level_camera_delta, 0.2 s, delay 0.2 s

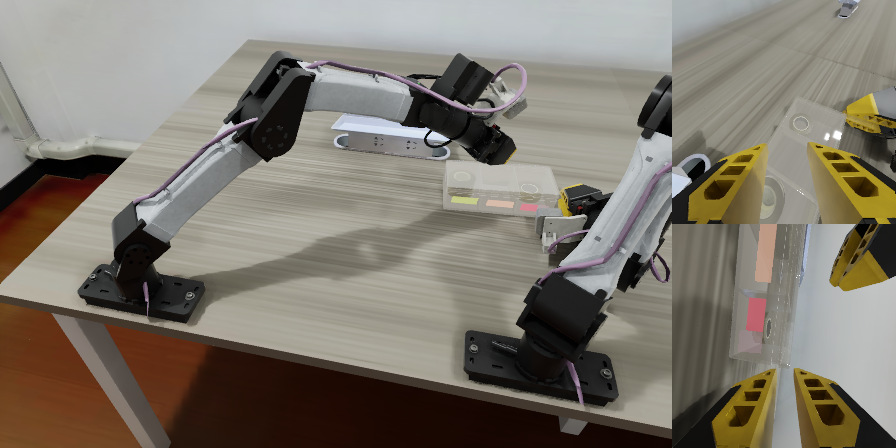R 426 548 686, -22 12 97, -14 -99 10, 17. L 310 486 769, 77 55 31, 37 0 -93, 39. Camera 608, -1 66 75, 100 1 0

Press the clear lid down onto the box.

R503501492501496500501 L500522496498500505501
